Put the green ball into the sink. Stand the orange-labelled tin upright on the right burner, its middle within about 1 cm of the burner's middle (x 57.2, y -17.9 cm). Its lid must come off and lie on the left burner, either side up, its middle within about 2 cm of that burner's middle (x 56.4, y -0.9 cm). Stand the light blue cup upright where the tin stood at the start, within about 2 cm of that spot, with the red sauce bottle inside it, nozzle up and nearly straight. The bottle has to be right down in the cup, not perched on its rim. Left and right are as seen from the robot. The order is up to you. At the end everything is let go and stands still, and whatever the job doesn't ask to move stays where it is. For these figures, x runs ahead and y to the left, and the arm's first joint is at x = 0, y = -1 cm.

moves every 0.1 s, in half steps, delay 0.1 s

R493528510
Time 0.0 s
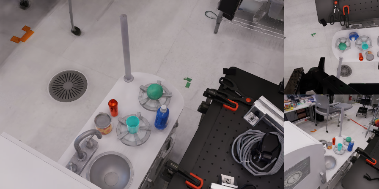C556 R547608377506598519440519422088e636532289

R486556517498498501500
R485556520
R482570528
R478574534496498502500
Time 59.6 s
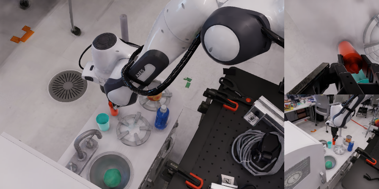C556 R472750403500600500552500414034e549605364

R510366489
R500350470
R493348449496504495490
R489390422493504494490
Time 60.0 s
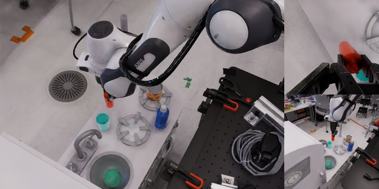C556 R468737404497600503553504415034e549596363

R492432407492504492490
R496470408493504494490
R501488419495506493490
R506492440495506493490
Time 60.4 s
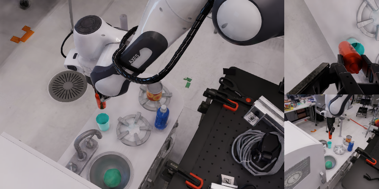C556 R462727395498600502553503415034e548588360

R511496460496506495490
R513502475497506497490
R515508480497506497490
R513512481497506497490
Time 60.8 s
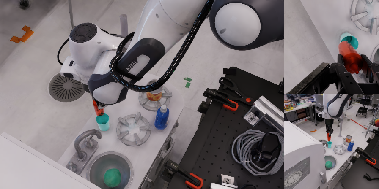C556 R461728390499600501553502415034e547588358

R512514482497506497490
R507516482497506497490
R504516483
R501512487
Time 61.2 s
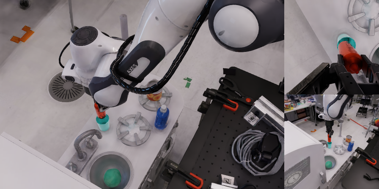C556 R462731388500600500553500415034e547589358

R499506492
R498502495
R498500496
R498498496
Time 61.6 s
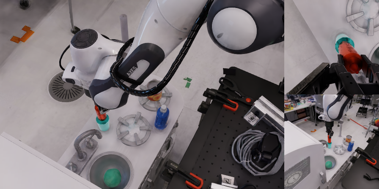C556 R463732387500600500553500415034e546590358

R500498496
R500498496
hold
hold
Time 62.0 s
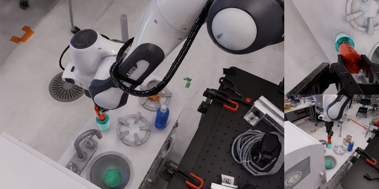C556 R462732387500600500551500414034e546590358

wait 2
R499504498
R499510498
R499510498
R499516498
R497518499
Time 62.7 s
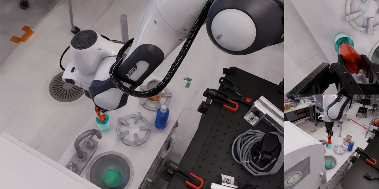C556 R463733387501600500551499414034e546590357

R496522502
R495524502
R495524502
R494520501
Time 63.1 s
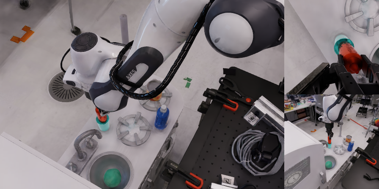C556 R463735387501600500551499414034e545592357

R494520501
R492520501
R493522503
R493524503
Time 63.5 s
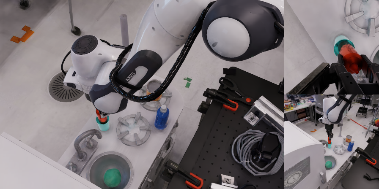C556 R463737387502600499551499414034e545595357

R493526503
R493526503
R492526501
R490522502
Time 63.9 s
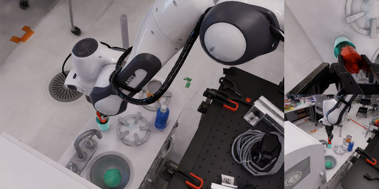C556 R463740387502600499550498414034e545597357

R490520502
R493520503
R493522503
R493524503
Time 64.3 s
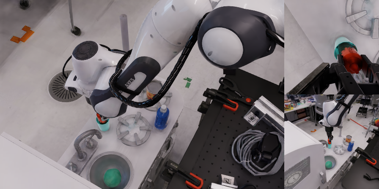C556 R463743387502600499550498414034e544600357

R493526503
R493526503
R493526503
R493520503
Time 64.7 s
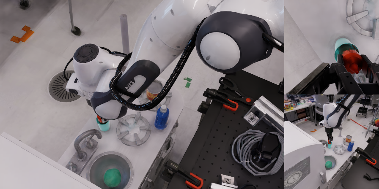C556 R463746386502600499550498413034e544602357

R495520502
R495520502
R495518502
R495514502
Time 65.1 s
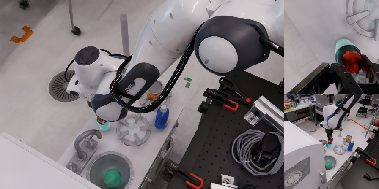C556 R463748386502600499550498413034e544604357

R493510503
R493506503
R493504503
R495504502
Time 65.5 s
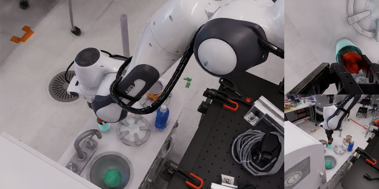C556 R463749386502600499550498413034e543605357

R495504502
R495504504
R495504504
R495504504
R495504502
R495504502
R496504502
R498504501
hold
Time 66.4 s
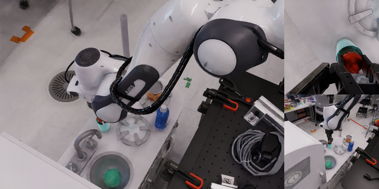C556 R463749387501600500550499413034e543605357

hold
hold
R500502500501496502527
R500500500501496502527
R500500500500498500527
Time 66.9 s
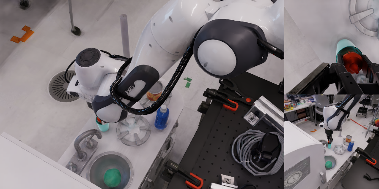C556 R462750387500600500550500414038e543606357

R502500499500498500519
R502498499500498500509
hold
hold
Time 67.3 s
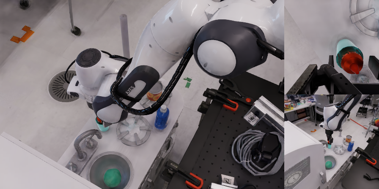C556 R462750387500600500551500414061e543606357

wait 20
R509468500
R517438499
R546414519499498498500
R572400538499496498500
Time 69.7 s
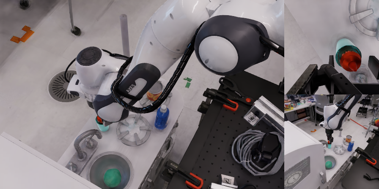C556 R463747387499600500552500414061e544602358

R589420553499492498512
R596444558499492498512
R591468552497490499509
R585488544498490501512
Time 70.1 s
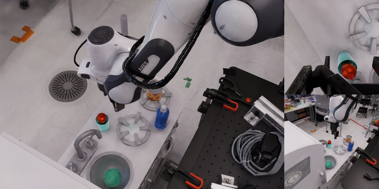C556 R474735397501600501554501416073e550589362

R579498541496490502512
R577504540496490502512
R552502529498494501505
R550504530499494503500
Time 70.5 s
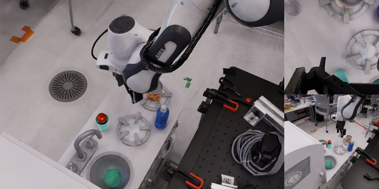C556 R487736404501600500558500418085e557586367

R552506534499492503500
R560510541499490503500
R548508535500492500500
R551514541500494500500
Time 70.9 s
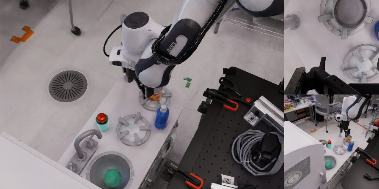C556 R496737410501600500560499420085e561585371

R547518538501494502500
R546520539501494502500
R542522536501494502500
R528520529
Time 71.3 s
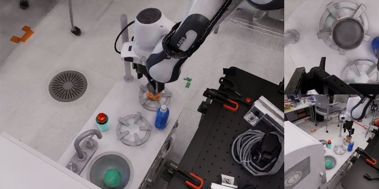C556 R505739415501600500563499422085e565585374

R517524523
R508528518499496503500
R505532515
R502532514
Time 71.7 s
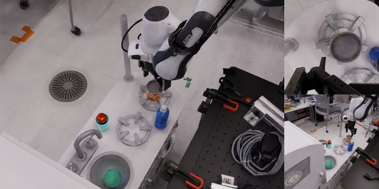C556 R510740418501600500564499423085e568585376

R501532517
R498532521
R498530521502498504500
R494530522
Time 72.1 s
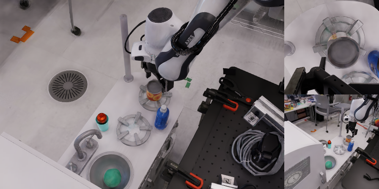C556 R512742418501600499564498423085e569587377

R492526521
R489524520
R487520519
R484518518
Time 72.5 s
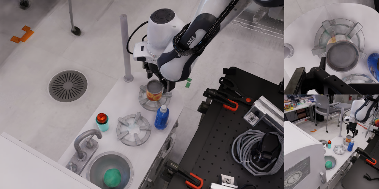C556 R514743419501600499565499424085e569588378

R484518518
R484518518
R484518518
R485518515
R488514512
R490508507
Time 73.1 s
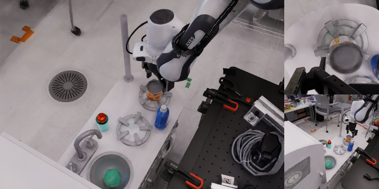C556 R513745420500600500565499424085e569589378

R493502503
R496496500
R498494496
R500494496
